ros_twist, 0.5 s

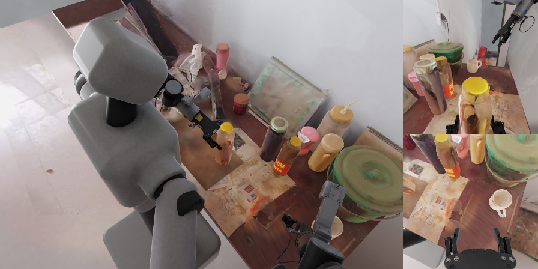R 255 -427 222, 50 24 -83, 36 -93 -4, 70. L 302 -49 154, 24 -90 -37, -97 -25 -1, 59. Camera -93 -424 937, 36 46 -81, 79 -61 0

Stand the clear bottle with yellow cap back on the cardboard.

right_twist: {linear: {x: 0.000, y: 0.000, z: 0.000}, angular: {x: 0.00, y: 0.00, z: 0.00}}
right_gripper: {position: 0.070}
left_twist: {linear: {x: -0.027, y: 0.004, z: -0.031}, angular: {x: 0.00, y: 0.00, z: 0.00}}
left_gripper: {position: 0.041}
